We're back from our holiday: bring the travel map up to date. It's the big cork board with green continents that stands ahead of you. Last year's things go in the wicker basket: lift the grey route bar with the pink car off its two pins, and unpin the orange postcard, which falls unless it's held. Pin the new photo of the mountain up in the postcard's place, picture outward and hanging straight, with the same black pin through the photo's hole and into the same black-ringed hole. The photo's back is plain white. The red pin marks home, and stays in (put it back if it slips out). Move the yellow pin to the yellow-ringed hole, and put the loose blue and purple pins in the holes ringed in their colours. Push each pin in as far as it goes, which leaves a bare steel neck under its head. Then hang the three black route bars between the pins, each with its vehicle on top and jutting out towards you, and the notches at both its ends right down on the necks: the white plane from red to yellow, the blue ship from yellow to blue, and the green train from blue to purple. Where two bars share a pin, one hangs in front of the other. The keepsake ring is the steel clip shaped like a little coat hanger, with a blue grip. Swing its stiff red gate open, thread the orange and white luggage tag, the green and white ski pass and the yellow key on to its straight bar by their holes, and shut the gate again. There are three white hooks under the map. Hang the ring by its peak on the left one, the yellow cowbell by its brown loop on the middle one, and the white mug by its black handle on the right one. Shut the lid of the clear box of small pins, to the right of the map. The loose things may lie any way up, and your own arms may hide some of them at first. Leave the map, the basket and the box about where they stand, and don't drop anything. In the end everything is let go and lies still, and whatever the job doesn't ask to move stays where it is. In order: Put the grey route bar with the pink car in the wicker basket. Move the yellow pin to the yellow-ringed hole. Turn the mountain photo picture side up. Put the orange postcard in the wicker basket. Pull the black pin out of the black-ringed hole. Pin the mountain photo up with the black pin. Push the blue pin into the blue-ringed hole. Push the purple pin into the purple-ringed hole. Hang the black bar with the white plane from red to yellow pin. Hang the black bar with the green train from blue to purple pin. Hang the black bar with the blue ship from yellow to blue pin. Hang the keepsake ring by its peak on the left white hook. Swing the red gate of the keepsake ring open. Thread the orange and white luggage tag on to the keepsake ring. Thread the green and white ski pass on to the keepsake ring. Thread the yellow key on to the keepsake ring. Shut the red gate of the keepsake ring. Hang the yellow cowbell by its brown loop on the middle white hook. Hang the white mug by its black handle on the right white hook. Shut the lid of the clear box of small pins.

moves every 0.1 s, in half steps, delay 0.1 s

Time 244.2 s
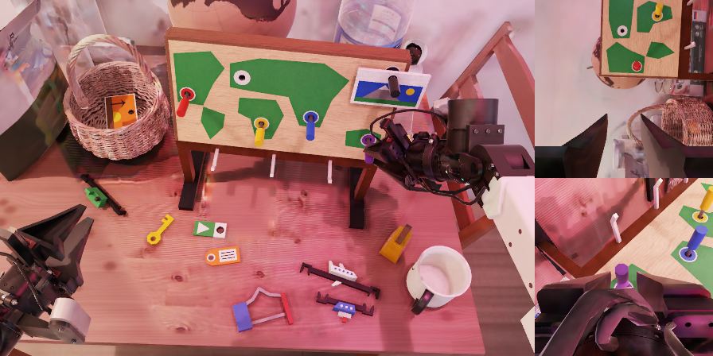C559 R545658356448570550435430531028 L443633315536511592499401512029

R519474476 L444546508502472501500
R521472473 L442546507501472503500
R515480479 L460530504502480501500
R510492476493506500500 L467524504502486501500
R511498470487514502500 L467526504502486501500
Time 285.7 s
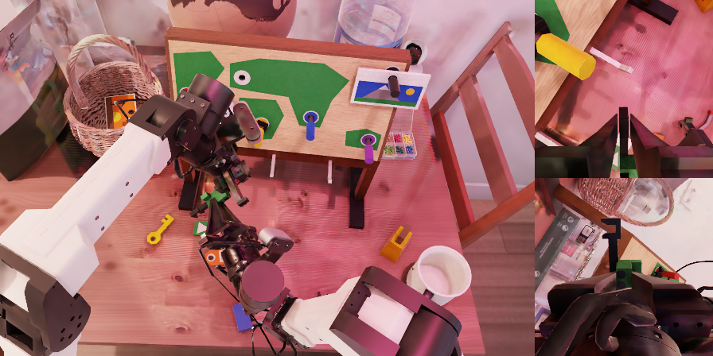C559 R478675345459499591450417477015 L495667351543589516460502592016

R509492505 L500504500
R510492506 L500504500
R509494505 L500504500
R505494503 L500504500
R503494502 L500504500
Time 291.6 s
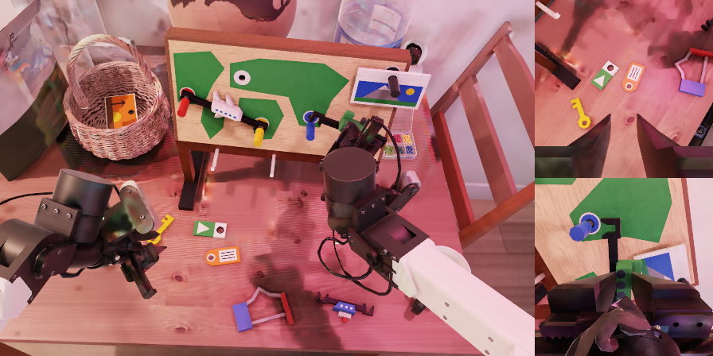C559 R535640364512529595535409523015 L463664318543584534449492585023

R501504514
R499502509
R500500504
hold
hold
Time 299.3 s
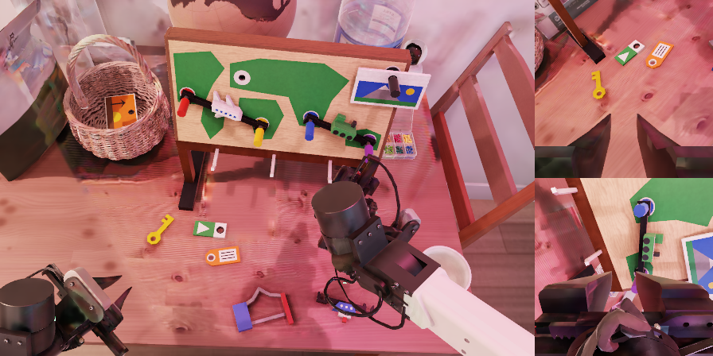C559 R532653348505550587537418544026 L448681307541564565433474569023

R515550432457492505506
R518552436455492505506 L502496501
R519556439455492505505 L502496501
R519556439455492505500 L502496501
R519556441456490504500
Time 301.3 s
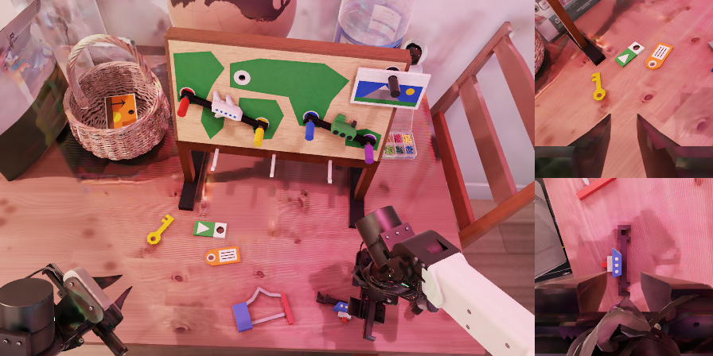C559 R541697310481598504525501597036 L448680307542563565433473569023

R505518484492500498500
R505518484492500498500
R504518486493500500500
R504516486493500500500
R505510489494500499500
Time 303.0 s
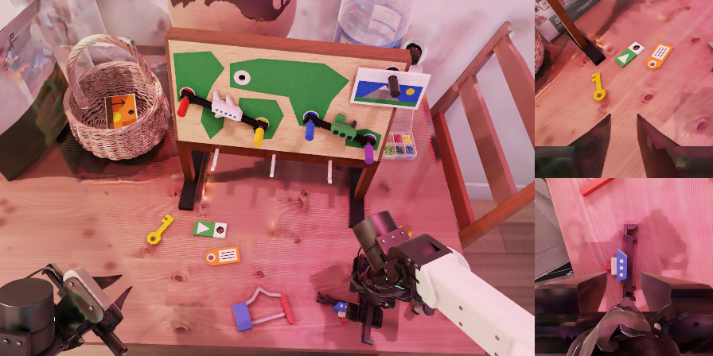C559 R540702308481598500524504597036 L448680307542563565433473569023

R503502495
R502502497
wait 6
R498512499
R497524501
R496518502
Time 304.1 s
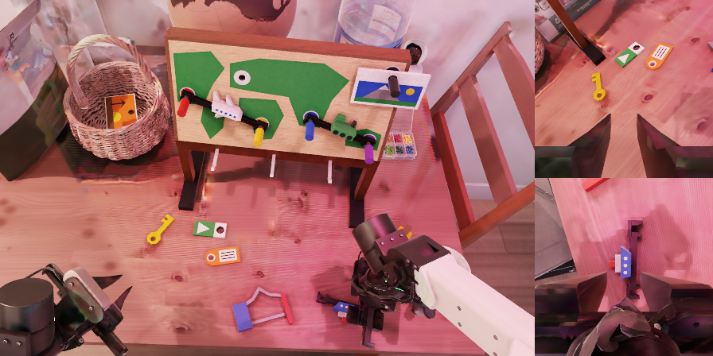C559 R541704307482598499524506597036 L448680307542563565433473569023

R495514504
R495516504
R495518504
R497510505
R497510505
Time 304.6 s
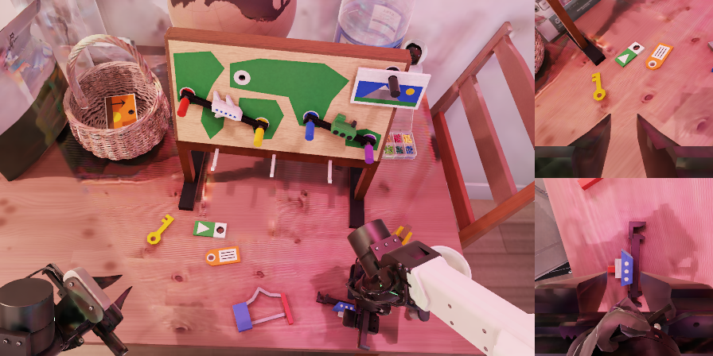C559 R540708307482598499524506597036 L448680307542563565433473569023

R496512502
R496514502
R495514504
R497508505
R498502503
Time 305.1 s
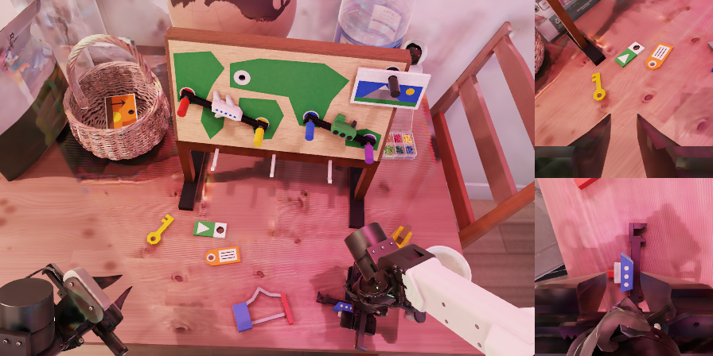C559 R540711307482598499524506597036 L448680307542563565433473569023

hold
hold
R499500502499502502463
R499500502499502502463
R499500502500500500477
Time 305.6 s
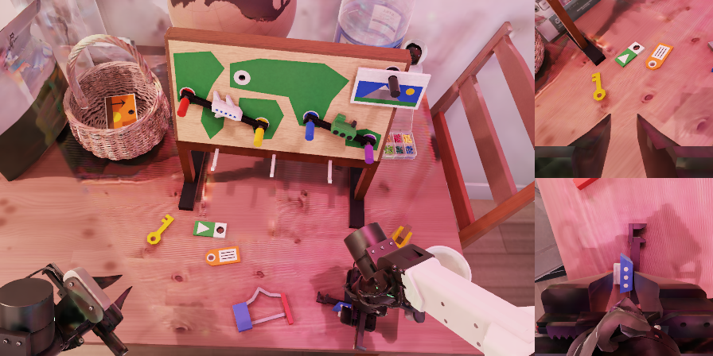C559 R540711307482598499525506597018 L448680307542563565433473569023

R499500502500500500487
R499500502500500500487
R499500502500500500487
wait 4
R500480500
R500462500
R500450500
R498450499500498500490
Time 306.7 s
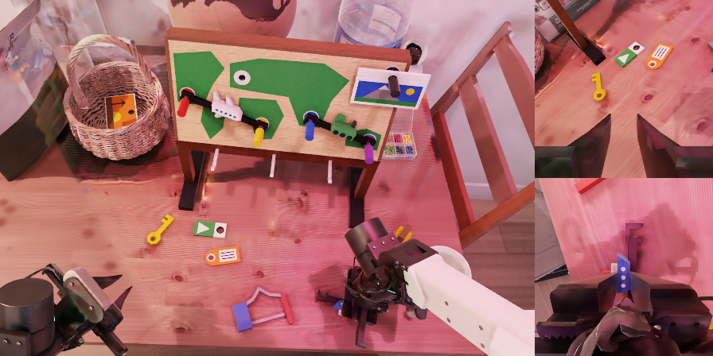C559 R540707308482598499525505597013 L448680307542563565433473569023

R496448507505488496490
R492448516510478492490
R491446523514470488490
R491444523517464484490
R492448521516462482490
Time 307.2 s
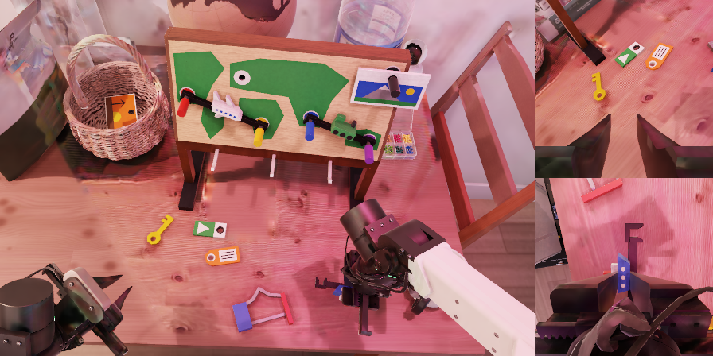C559 R538695311486599503515499599013 L448680307542563565433473569023

R492452521516460482490
R493458519515460483490
R491458518515460483490
R491460518514460481490
R491462518514462481490
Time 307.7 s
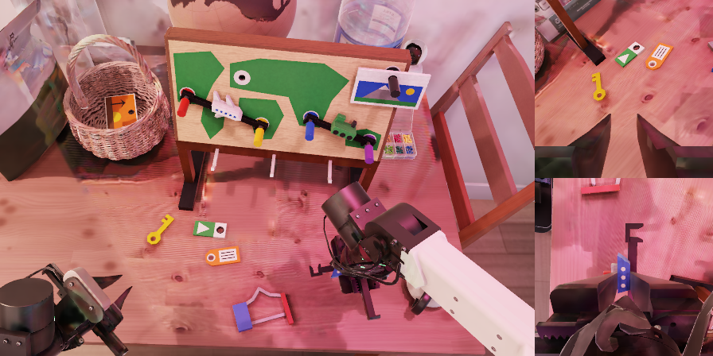C559 R534683315497599514480485597013 L448680307542563565433473569023

R493464519514462481490
R493464519514460481490
R491466518515460479490
R491466518515460479490
R490468520515462479490
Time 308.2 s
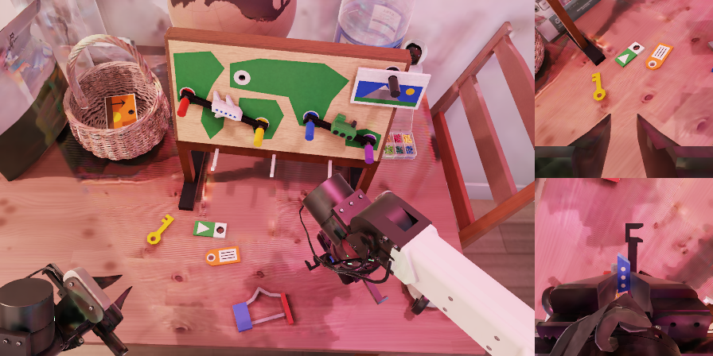C559 R532676318505597524453481586013 L448680307542563565433473569023

R492468521515462476490
R491468518515462476490
R493468519515462476490
R490468520515464476490
R490470520514464473490
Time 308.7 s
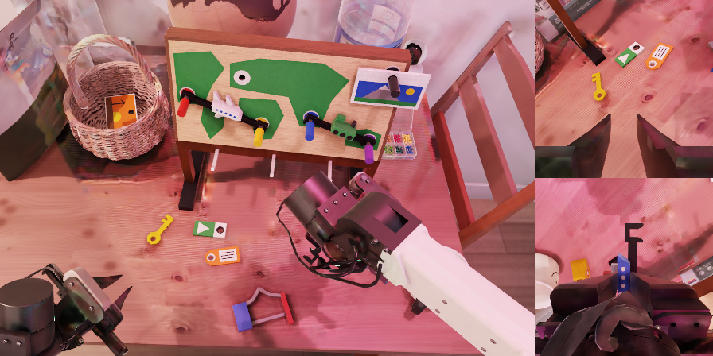C559 R530669322512592538425484564013 L448680307542563565433473569023

R490470520514464473490
R492470521514464473490
R490470520512464472490
R489470522513466471490
R490470520513466471490
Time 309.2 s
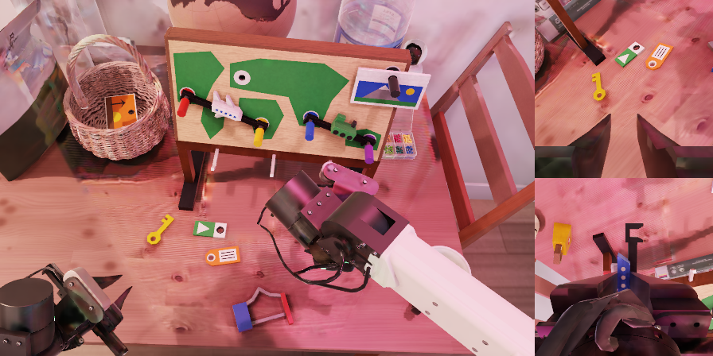C559 R528664325518585549408497539013 L448680307542563565433473569023

R490470520513466471490
R488470521513468471490
R486470522513468471490
R486470522514470469490
R486470522513470468490
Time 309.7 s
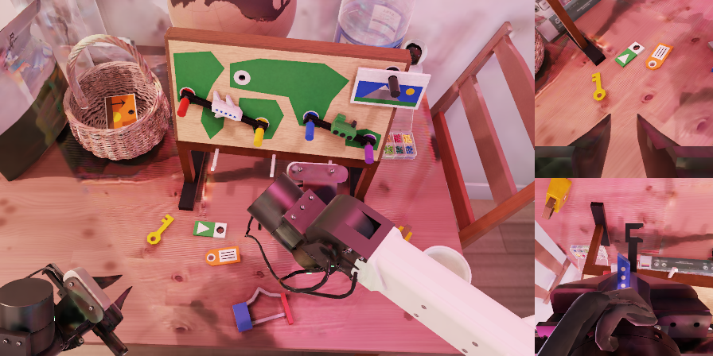C559 R526659328522576561403517515013 L448680307542563565433473569023

R486470522513470468490
R486470522513470468490
R485470524513472468490
R485472524514474466490
R485472524512474465490
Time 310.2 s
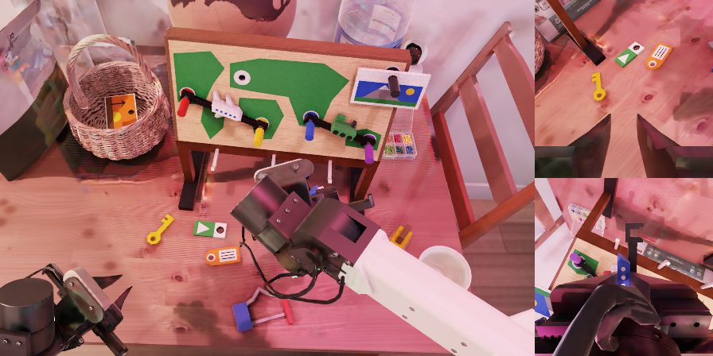C559 R524654332525566571409542494013 L448680307542563565433473569023

R484472523512476465490
R484472523512476465490
R484472523510476464490
R485472524510478464490
R484472523510478464490
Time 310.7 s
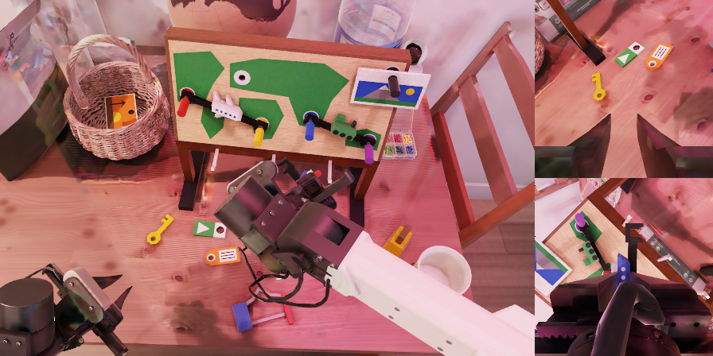C559 R522649337527554580428566480013 L448680307542563565433473569023

R484472523511480462490
R483474525511482462490
R484476526509482461490
R484476526509482461490
R483478527509484461490
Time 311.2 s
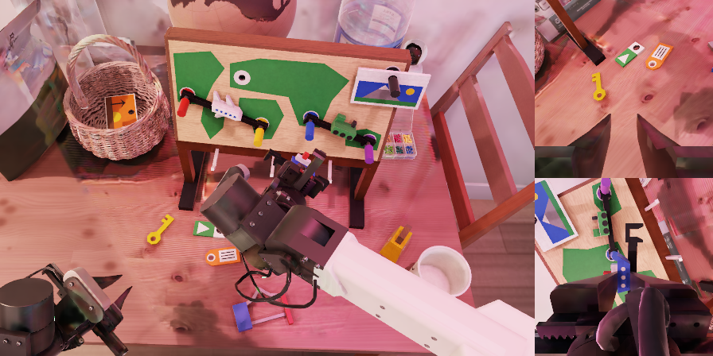C559 R520645342528541587456586474013 L448680307542563565433473569023

R481480528508486460490
R481480531508486460490
R481478531508486460490
R484480535507488462490
R484484537505490461490
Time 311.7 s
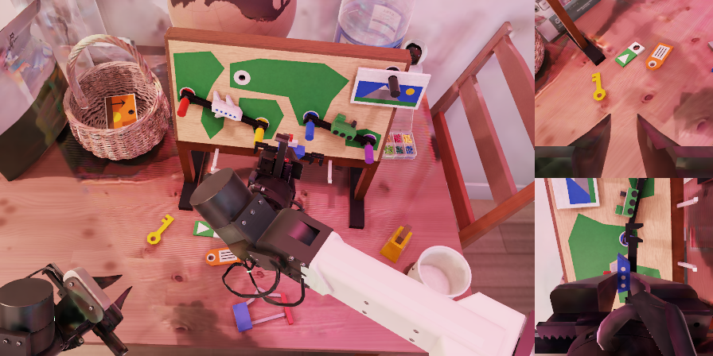C559 R516641348528529592486596474013 L448680307542563565433473569023

R485488540506490464490
R486488538505492468490
R491488527505496480490
R494490522504496486490
R494492522505496489490
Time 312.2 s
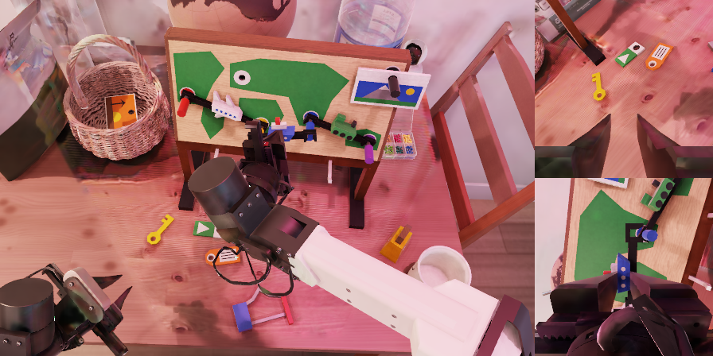C559 R513639356527519594517595475012 L448680307542563565433473569023

R494494522503496490490
R494494517503496495490
R495494516
R496496518502498501490
R496498521
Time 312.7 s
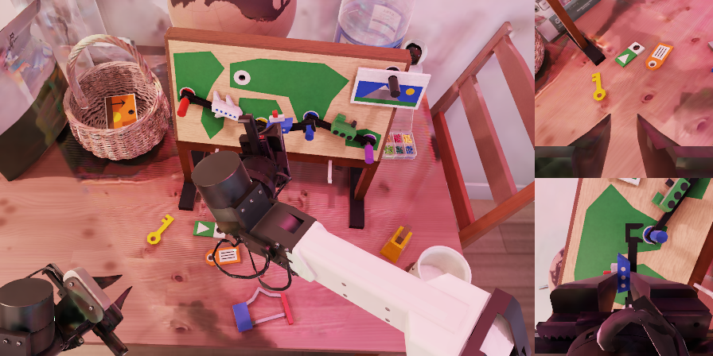C559 R513639360527517595525594476012 L448680307542563565433473569023

R496496518503498502490
R497494512
R496492507
R497494505
R497494505
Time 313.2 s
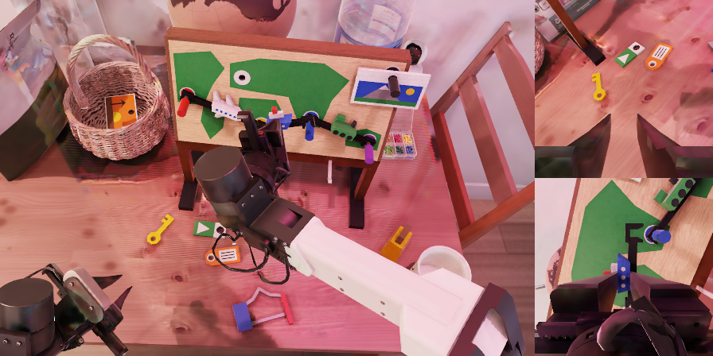C559 R513640362527517595527593476012 L448680307542563565433473569023

R497494505
R497494505
R497494505
R498496503
R499496502
hold
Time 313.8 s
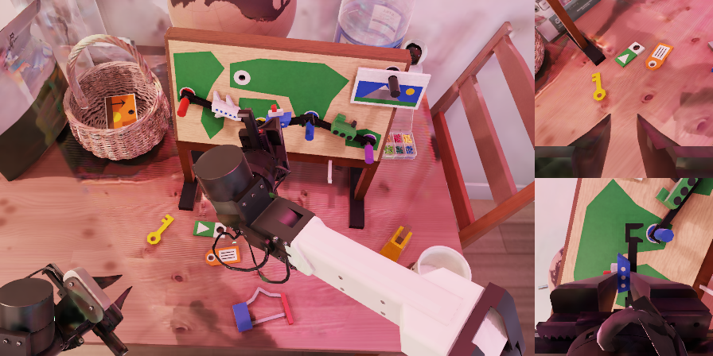C559 R512639362526516595525594477012 L448680307542563565433473569023

R501500510
R501502517
R500502519
R498500511
R498498511
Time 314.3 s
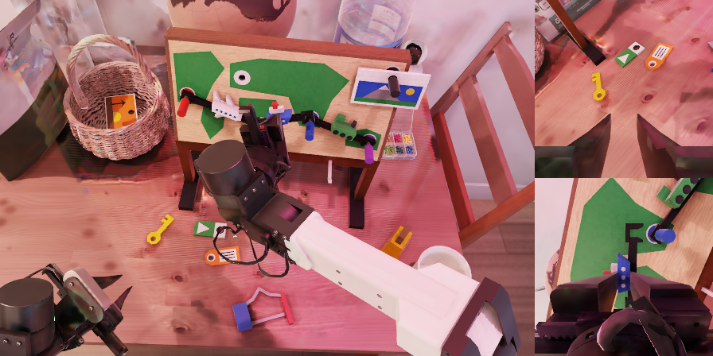C559 R513640365527516595525594477012 L448680307542563565433473569023

R501498514
R501500517
R501500514
R499498509
R498496503
